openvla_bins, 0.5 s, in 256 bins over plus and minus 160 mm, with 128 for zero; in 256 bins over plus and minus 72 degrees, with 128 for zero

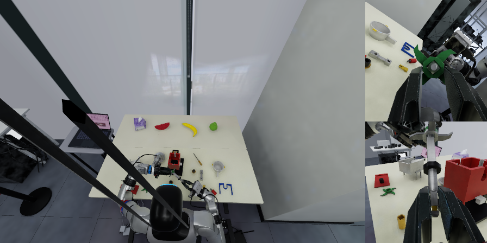R 5 367 834, -85 -41 31, 52 -66 54, 10. L -75 302 825, 99 10 -3, -5 20 -98, 22. Camera 1005, -3 -67 -74

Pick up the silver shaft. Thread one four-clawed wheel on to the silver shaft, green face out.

128 127 128 128 128 128 0 131 131 128 121 122 127 64
